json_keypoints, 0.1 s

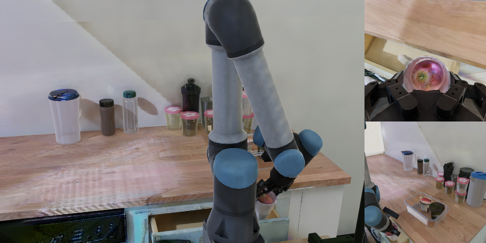R 191 -173 -15, 39 30 -87, 34 -93 -17, 83. Camera -929 338 710, 92 -19 -35, -20 -98 0
{"arm": {"points": [144.3, -208.3, 89.3, 174.0, -125.0, -6.6, 208.5, -220.3, -23.7]}}

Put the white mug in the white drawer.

{"arm": {"points": [142.7, -209.6, 74.4, 183.5, -144.1, -22.7, 204.7, -202.3, -32.8]}}
